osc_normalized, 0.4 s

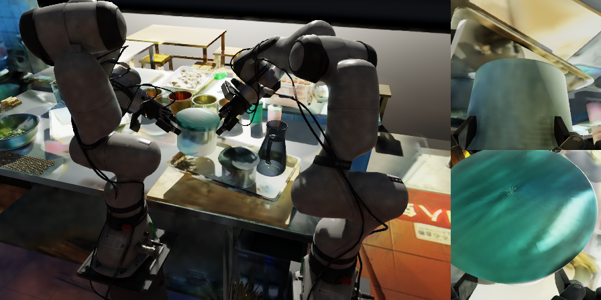R 478 178 195, -31 63 -72, 90 44 -1, 89. L 413 305 213, 32 -68 -66, 90 43 -1, 89. Camera -651 -212 865, 80 25 -54, 29 -96 0

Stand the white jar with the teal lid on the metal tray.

[0.128, -0.243, -0.052, 0.002, -0.005, 0.030, -1.00, 0.124, -0.252, -0.039, -0.002, -0.012, 0.029, -1.00]
